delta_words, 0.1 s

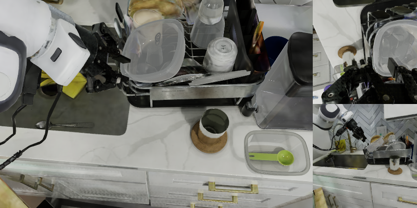R -67 488 331, 52 82 22, 6 -29 95, 37. Camera 963, 0 89 45, 100 -1 0

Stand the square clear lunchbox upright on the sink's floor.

R right 8 down 10 away 2 cw 1 close 1
